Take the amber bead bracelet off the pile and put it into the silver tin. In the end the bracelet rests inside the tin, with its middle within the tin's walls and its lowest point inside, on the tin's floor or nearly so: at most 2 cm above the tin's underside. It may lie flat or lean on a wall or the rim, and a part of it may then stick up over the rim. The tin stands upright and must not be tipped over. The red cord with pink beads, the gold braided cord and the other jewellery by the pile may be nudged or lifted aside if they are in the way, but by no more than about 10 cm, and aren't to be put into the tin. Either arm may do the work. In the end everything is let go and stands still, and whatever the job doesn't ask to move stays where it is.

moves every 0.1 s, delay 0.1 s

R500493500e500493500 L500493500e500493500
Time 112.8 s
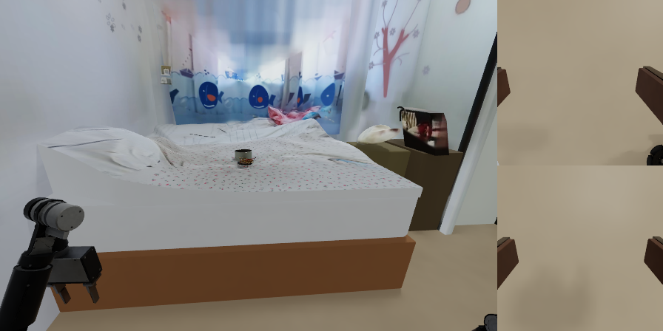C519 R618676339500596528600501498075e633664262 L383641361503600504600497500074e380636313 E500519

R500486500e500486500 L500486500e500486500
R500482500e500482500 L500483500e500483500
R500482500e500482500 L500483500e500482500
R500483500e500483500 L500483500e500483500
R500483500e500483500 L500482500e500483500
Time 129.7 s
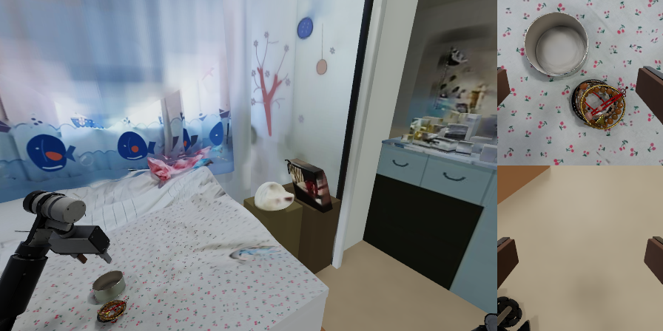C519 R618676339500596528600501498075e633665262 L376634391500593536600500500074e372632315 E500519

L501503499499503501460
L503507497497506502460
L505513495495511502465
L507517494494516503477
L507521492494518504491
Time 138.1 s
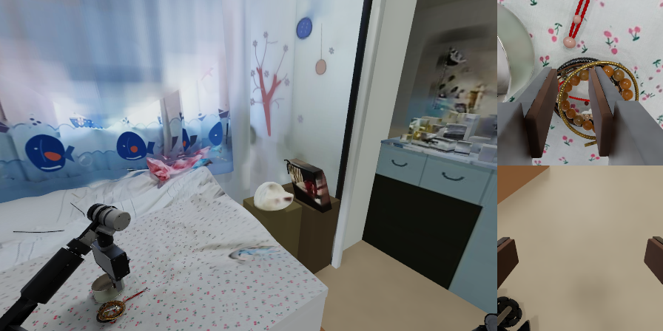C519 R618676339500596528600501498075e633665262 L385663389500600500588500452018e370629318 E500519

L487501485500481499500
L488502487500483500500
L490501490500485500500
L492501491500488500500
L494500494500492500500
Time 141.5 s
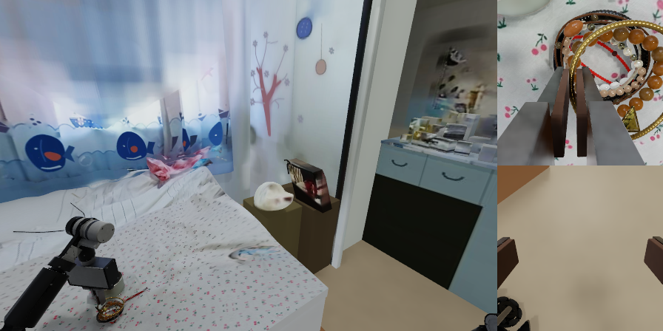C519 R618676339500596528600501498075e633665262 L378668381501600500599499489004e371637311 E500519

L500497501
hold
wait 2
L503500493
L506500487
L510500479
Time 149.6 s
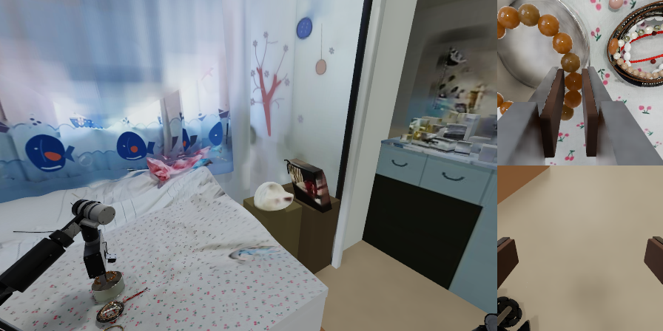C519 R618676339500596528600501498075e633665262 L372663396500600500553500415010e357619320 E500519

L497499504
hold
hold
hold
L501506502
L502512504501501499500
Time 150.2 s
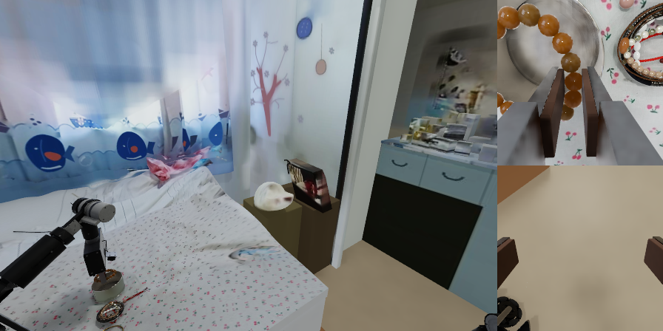C519 R618676339500596528600501498075e633665262 L371664398500600500553500415010e357618321 E500519

L501519502
L500525499
L500523499
L500519499
L500513499
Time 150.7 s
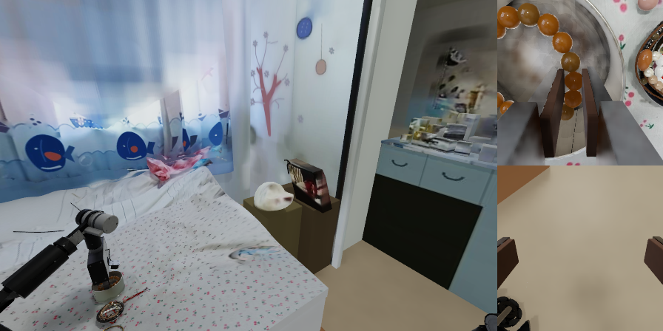C519 R618676339500596528600501498075e633665262 L371674399501600501553500415010e357621319 E500519

L500509500
L500508500
L500507499
L500504500
hold
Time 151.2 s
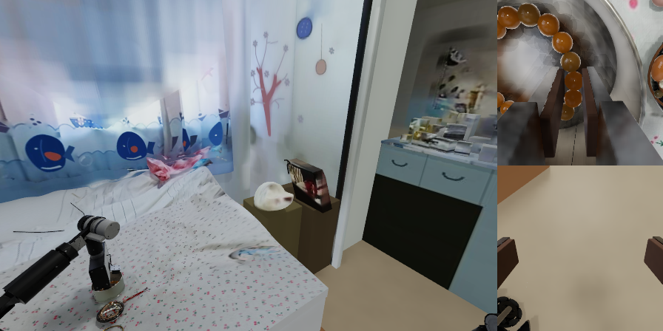C519 R618676339500596528600501498075e633665262 L371679399501600501553500415010e358623318 E500519

hold
hold
L500499500499499501514
L500499499499499501507
L501493500
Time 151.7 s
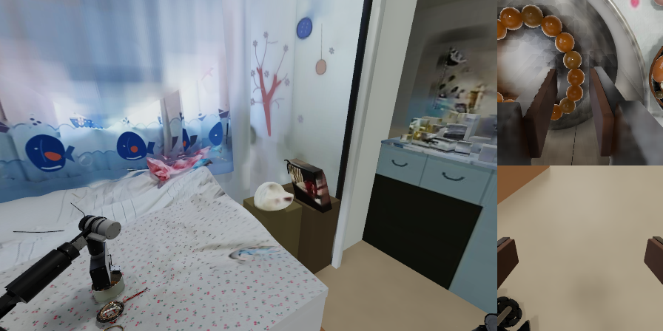C519 R618676339500596528600501498075e633665262 L371679399500600500553500415019e358622318 E500519

L500488500
L500481500
L500476500
L500469501
L500465501
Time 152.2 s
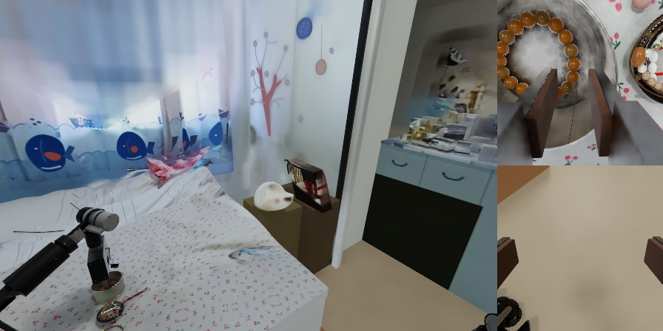C519 R618676339500596528600501498075e633665262 L371667399500600500553500415017e358619321 E500519

L500469501
L500473501
L500479500
L500484500
L500492500
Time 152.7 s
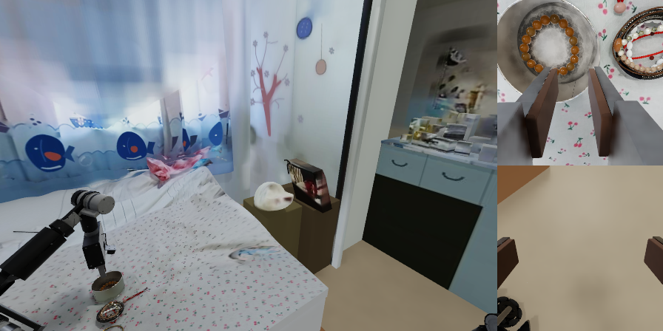C519 R618676339500596528600501498075e633665262 L371654399500600500553500415017e357614323 E500519

L500498500
hold
hold
hold
hold
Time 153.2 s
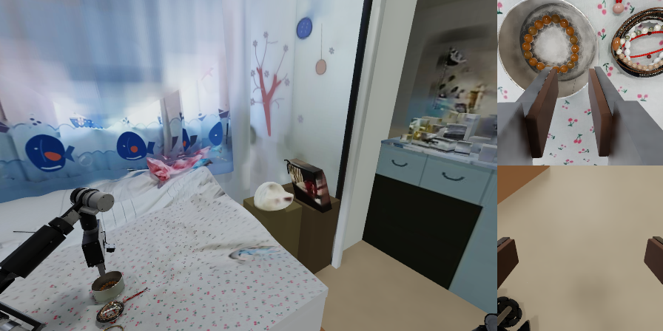C519 R618676339500596528600501498075e633665262 L371654399500600500553500415017e357613324 E500519

hold
hold
hold
hold
hold
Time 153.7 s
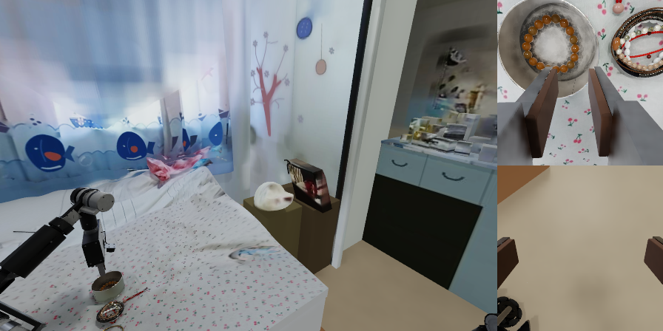C519 R618676339500596528600501498075e633665262 L371654399500600500553500415017e357613324 E500519

hold
hold
hold
hold
hold
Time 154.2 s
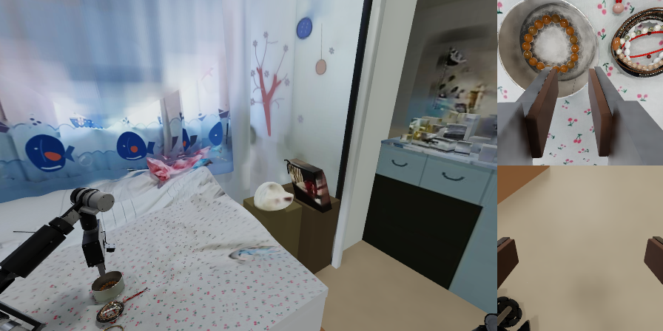C519 R618676339500596528600501498075e633665262 L371654399500600500553500415017e357613324 E500519

done
